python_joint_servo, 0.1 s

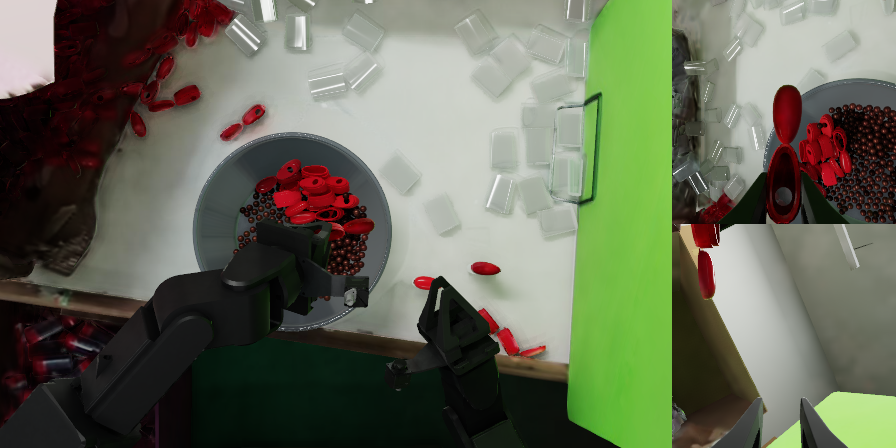R joints -24 19 37 -69 48 -48 -6, 541 -152 229, 73 27 63, -51 -41 76, 20. L joints 78 -17 -69 64 37 -47 -44, 608 -6 277, 44 -48 -76, -85 4 -52, 18. Camera 563 -22 1298, 6 0 -100, -2 -100 0
right.servo_j([-0.423, 0.324, 0.648, -1.213, 0.835, -0.844, -0.097])
right.gripper.move(0.020)
left.servo_j([1.370, -0.298, -1.196, 1.119, 0.652, -0.822, -0.762])
left.gripper.move(0.018)

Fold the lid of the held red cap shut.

right.servo_j([-0.471, 0.335, 0.654, -1.163, 0.872, -0.854, -0.135])
left.servo_j([1.411, -0.226, -1.204, 1.044, 0.620, -0.884, -0.729])
left.gripper.move(0.011)
